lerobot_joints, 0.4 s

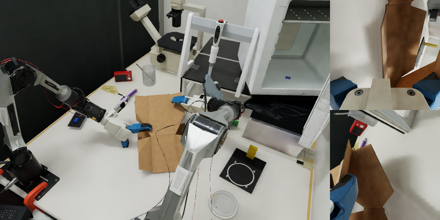R joints -6 130 -96 72 63 87, 511 -71 103, 28 87 -41, 35 -49 -80, 21. L joints -15 110 -41 81 -40 4, 315 -18 20, 28 -78 -56, 32 -47 82, 2. Camera -208 -416 820, 63 35 -69, 48 -88 -1
{"right_j1.pos": -6.1, "right_j2.pos": 129.6, "right_j3.pos": -96.3, "right_j4.pos": 71.6, "right_j5.pos": 62.7, "right_j6.pos": 87.4, "right_grip.pos": 15, "left_j1.pos": -15.4, "left_j2.pos": 110.0, "left_j3.pos": -41.3, "left_j4.pos": 81.0, "left_j5.pos": -40.1, "left_j6.pos": 3.9, "left_grip.pos": 2}

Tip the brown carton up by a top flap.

{"right_j1.pos": -6.0, "right_j2.pos": 129.6, "right_j3.pos": -96.1, "right_j4.pos": 71.9, "right_j5.pos": 62.7, "right_j6.pos": 88.0, "right_grip.pos": 0, "left_j1.pos": -15.5, "left_j2.pos": 110.0, "left_j3.pos": -41.2, "left_j4.pos": 81.0, "left_j5.pos": -40.2, "left_j6.pos": 3.9, "left_grip.pos": 0}
